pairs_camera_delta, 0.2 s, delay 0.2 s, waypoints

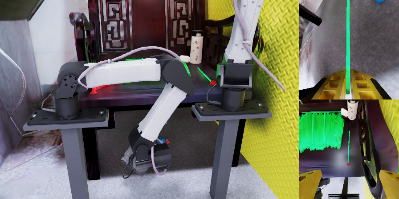R 254 -364 812, -5 60 80, 100 -3 8, 94. L -64 239 914, -20 20 96, 77 63 3, 4. Camera 638, 0 -92 -39

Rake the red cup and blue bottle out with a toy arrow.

R: position x=+0 y=+0 z=+0 | L: position x=+9 y=+22 z=+40 rotation rx=-4.8 ry=+3.7 rz=+10.1 grip=-4
